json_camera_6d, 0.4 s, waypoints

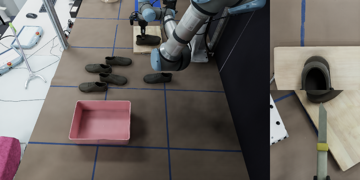R 276 -598 1553, -12 74 67, -87 -40 29, 18. L 61 -418 1440, 1 58 82, 0 -82 58, 45. Camera 1031, -1 -57 -82
{"right": {"position": [0.276, -0.598, 1.553], "rotation": [-0.482, 0.544, -0.687, -0.868, -0.405, 0.289], "gripper": 0.018}, "left": {"position": [0.061, -0.418, 1.440], "rotation": [-1.000, 0.009, 0.005, -0.004, -0.817, 0.576], "gripper": 0.045}}

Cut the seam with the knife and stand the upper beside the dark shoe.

{"right": {"position": [0.277, -0.604, 1.552], "rotation": [-0.483, 0.543, -0.687, -0.867, -0.405, 0.290], "gripper": 0.000}, "left": {"position": [0.058, -0.426, 1.435], "rotation": [-1.000, 0.007, 0.004, -0.003, -0.821, 0.571], "gripper": 0.005}}
